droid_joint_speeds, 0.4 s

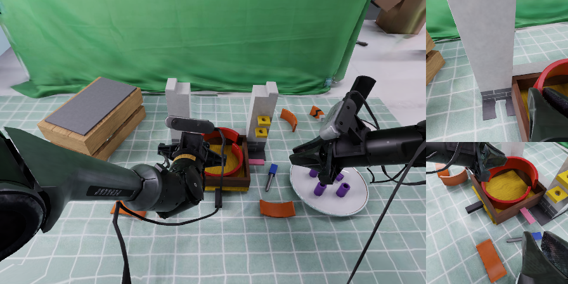R joints -2 92 -47 65 41 -109, 341 -150 134, 39 67 -63, 86 -51 -1, 15. L joints -46 113 -54 -59 -42 38, 419 55 81, 90 -9 -44, -13 -99 -8, 8. Camera 12 29 517, 69 -2 -73, 1 -100 3

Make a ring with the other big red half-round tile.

[0.00, 0.00, 0.00, 0.00, 0.00, 0.00, 0.85, 0.01, 0.00, 0.02, 0.05, -0.01, -0.04, 1.00]
